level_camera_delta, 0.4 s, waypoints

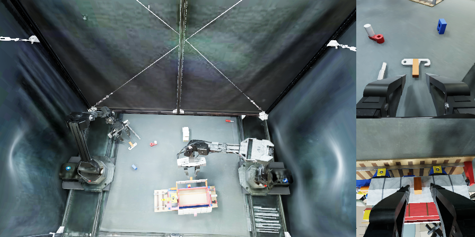R 102 1133 214, 5 86 -51, 100 -2 7, 29. L -295 1211 453, 56 57 -60, -73 0 -68, 32. Camera 1235, 2 89 45, 100 -2 0

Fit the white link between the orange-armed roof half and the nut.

R502518486500499501499 L510516489500502500501
